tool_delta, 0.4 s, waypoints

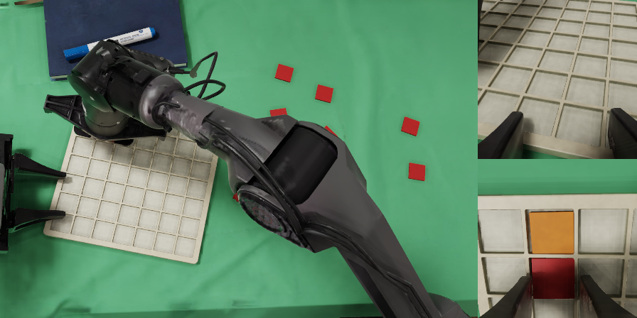R -95 844 313, -8 100 5, 98 8 -18, 29. L -161 849 219, 93 35 7, 8 -1 -100, 50. Camera 865, 11 94 31, 99 -11 0

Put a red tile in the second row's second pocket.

R504501497500501501511 L470498497500487499501
